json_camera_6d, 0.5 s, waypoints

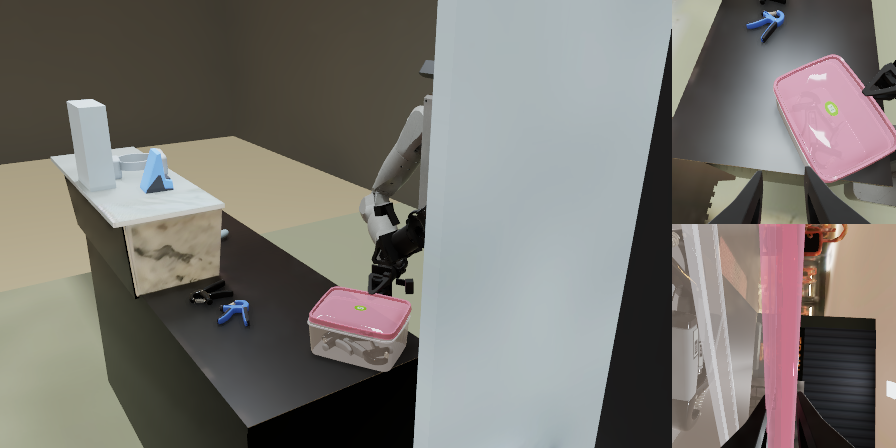R 106 211 1758, -41 40 -82, -4 -90 -43, 17. L 104 80 1416, -51 41 76, 75 -23 63, 26. Base. Head 0 55. Camera 937, 0 -94 -34
{"right": {"position": [0.106, 0.211, 1.758], "rotation": [0.909, 0.148, -0.389, -0.036, -0.903, -0.428], "gripper": 0.017}, "left": {"position": [0.104, 0.080, 1.416], "rotation": [-0.429, -0.883, 0.189, 0.746, -0.229, 0.626], "gripper": 0.026}, "base": [0.000, 0.000, 0.000], "head": [0.000, 0.960]}

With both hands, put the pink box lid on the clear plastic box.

{"right": {"position": [0.102, 0.211, 1.753], "rotation": [0.909, 0.151, -0.389, -0.041, -0.896, -0.442], "gripper": 0.000}, "left": {"position": [0.104, 0.081, 1.416], "rotation": [-0.427, -0.884, 0.191, 0.747, -0.225, 0.626], "gripper": 0.026}, "base": [0.000, 0.000, -0.001], "head": [0.000, 0.963]}
